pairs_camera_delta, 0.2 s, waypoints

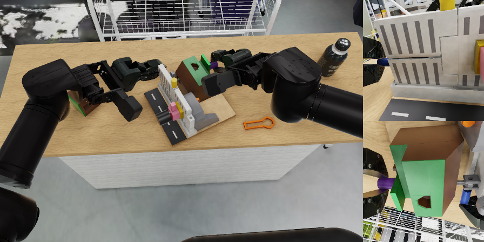R 103 -172 834, -33 -24 91, -32 -88 -34, 20. L -60 -159 828, 67 -28 69, -45 58 68, 11. Camera 827, 0 -45 -89

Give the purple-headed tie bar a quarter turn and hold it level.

R: position x=+0 y=+0 z=+0 rotation rx=-0.1 ry=+0.0 rz=+0.0 grip=-20 | L: position x=+3 y=+6 z=-1 rotation rx=-0.1 ry=+0.4 rz=+0.1 grip=-11
